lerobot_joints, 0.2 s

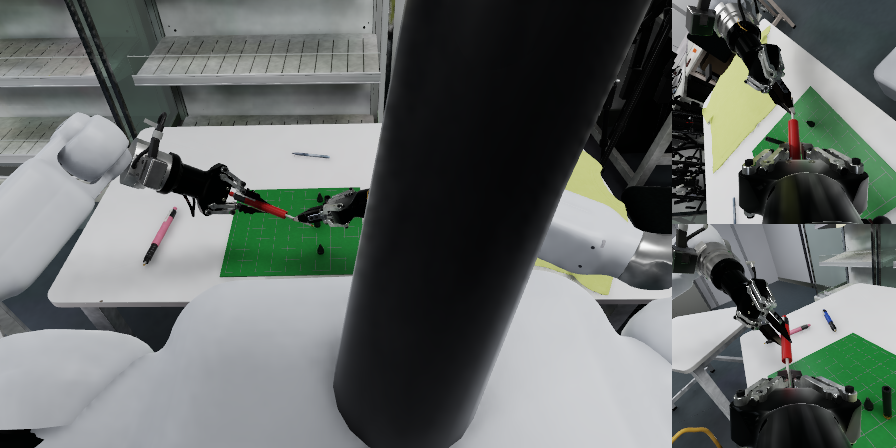R joints -11 47 -35 101 68 -28 -23, 470 103 122, 16 91 -38, 90 -29 -31, 3. L joints 24 -30 3 -96 -10 -25 67, 491 165 133, 20 -75 -63, -64 39 -66, 15. Camera -102 29 688, 70 1 -71, -2 -100 -3
{"right_j1.pos": -10.7, "right_j2.pos": 46.6, "right_j3.pos": -35.3, "right_j4.pos": 100.5, "right_j5.pos": 68.3, "right_j6.pos": -28.4, "right_j7.pos": -23.0, "right_grip.pos": 4, "left_j1.pos": 23.6, "left_j2.pos": -29.6, "left_j3.pos": 3.0, "left_j4.pos": -96.0, "left_j5.pos": -10.1, "left_j6.pos": -25.5, "left_j7.pos": 67.2, "left_grip.pos": 17}

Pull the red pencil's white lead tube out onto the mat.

{"right_j1.pos": -10.8, "right_j2.pos": 46.3, "right_j3.pos": -35.4, "right_j4.pos": 100.7, "right_j5.pos": 68.2, "right_j6.pos": -28.4, "right_j7.pos": -23.2, "right_grip.pos": 0, "left_j1.pos": 23.5, "left_j2.pos": -29.6, "left_j3.pos": 3.0, "left_j4.pos": -95.8, "left_j5.pos": -10.2, "left_j6.pos": -25.5, "left_j7.pos": 67.2, "left_grip.pos": 0}
